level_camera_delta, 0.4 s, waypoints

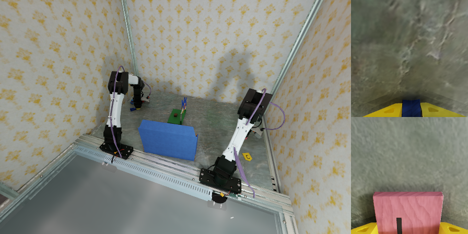R 453 697 657, -1 100 0, -57 0 -82, 39. L -318 697 965, -13 99 -4, 31 0 -95, 11. Camera 710, 0 64 77, 100 0 0

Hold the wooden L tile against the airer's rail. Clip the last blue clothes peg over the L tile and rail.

R461455513516462499495 L568425469523481490495
